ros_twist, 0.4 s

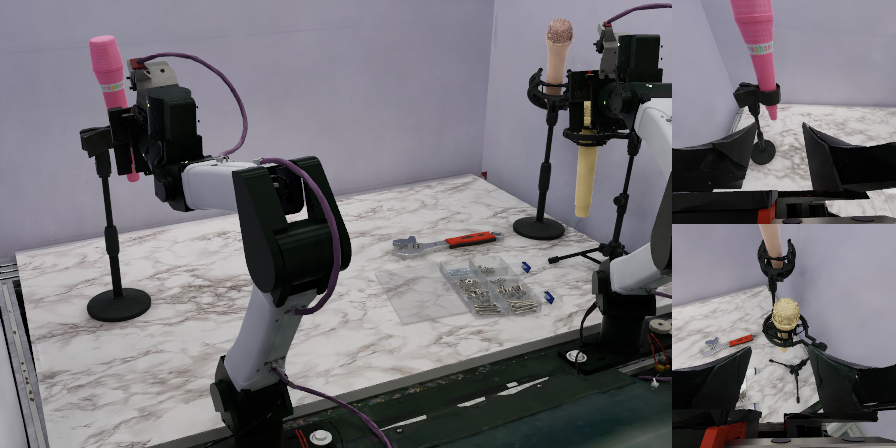R 230 -423 308, 88 -43 -21, -43 -90 7, 84. L 389 332 319, 100 -2 8, -2 -100 5, 68. Camera -772 567 671, 83 -40 -39, -43 -90 0

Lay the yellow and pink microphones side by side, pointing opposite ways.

right_twist: {linear: {x: 0.005, y: -0.012, z: 0.001}, angular: {x: 0.03, y: -0.08, z: -0.05}}
right_gripper: {position: 0.084}
left_twist: {linear: {x: 0.012, y: 0.024, z: 0.012}, angular: {x: -0.06, y: -0.04, z: 0.07}}
left_gripper: {position: 0.069}
